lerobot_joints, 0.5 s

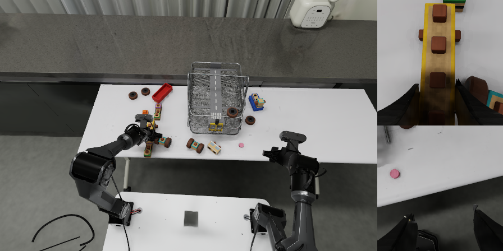R joints -13 49 -44 2 58 -1, 207 -334 200, 52 -10 -85, -19 -98 -1, 55. L joints -15 94 -44 22 19 -35, 347 223 64, 49 1 -87, 1 -100 -1, 31. Camera -130 -2 938, 52 3 -85, 5 -100 -1
{"right_j1.pos": -12.8, "right_j2.pos": 49.0, "right_j3.pos": -44.2, "right_j4.pos": 1.9, "right_j5.pos": 57.7, "right_j6.pos": -1.1, "right_grip.pos": 55, "left_j1.pos": -15.0, "left_j2.pos": 93.6, "left_j3.pos": -44.2, "left_j4.pos": 21.9, "left_j5.pos": 18.9, "left_j6.pos": -34.8, "left_grip.pos": 31}

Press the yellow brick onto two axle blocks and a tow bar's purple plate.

{"right_j1.pos": -12.5, "right_j2.pos": 50.1, "right_j3.pos": -44.4, "right_j4.pos": 0.5, "right_j5.pos": 55.7, "right_j6.pos": -0.7, "right_grip.pos": 56, "left_j1.pos": -15.0, "left_j2.pos": 96.1, "left_j3.pos": -43.4, "left_j4.pos": 19.9, "left_j5.pos": 23.1, "left_j6.pos": -33.6, "left_grip.pos": 17}
